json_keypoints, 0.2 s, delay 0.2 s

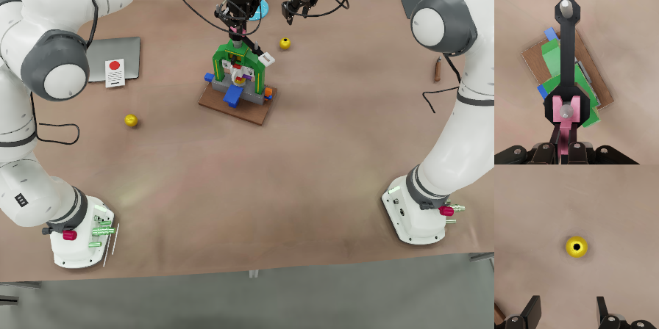R 618 -210 200, 12 2 -99, 46 -89 4, 58. L 437 -9 338, 0 0 -100, 58 -82 0, 10. Camera -315 14 1057, 41 -2 -91, -6 -100 -1
{"right": {"points": [602.9, -212.7, 319.4, 600.0, -175.4, 199.0, 635.4, -244.4, 201.8]}, "left": {"points": [436.2, -8.4, 457.7, 445.2, -20.9, 337.8, 427.8, 3.5, 337.7]}}

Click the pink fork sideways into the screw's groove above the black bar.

{"right": {"points": [602.8, -212.5, 319.4, 600.2, -175.6, 199.0, 635.3, -243.8, 201.7]}, "left": {"points": [436.7, -8.6, 457.8, 449.4, -26.6, 337.8, 424.2, 9.0, 337.8]}}
